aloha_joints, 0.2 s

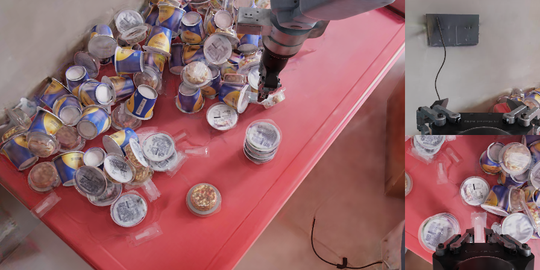R joints -95 -66 8 100 108 -10 -30, 424 -438 112, 11 2 -99, 61 -79 5, 17. L joints 57 -44 -18 -131 -58 34 -33, 541 201 231, 94 -17 -28, -18 -98 0, 104. Camera 134 49 892, 35 -37 -86, -73 -69 0
[0.992, -0.772, -0.308, -2.290, -1.006, 0.587, -0.577, 1.00, -1.650, -1.147, 0.141, 1.745, 1.877, -0.177, -0.518, 0.17]

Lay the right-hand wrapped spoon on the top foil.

[0.992, -0.772, -0.308, -2.290, -1.006, 0.587, -0.577, 1.00, -1.594, -1.216, 0.192, 1.918, 2.023, -0.301, -0.418, 0.03]
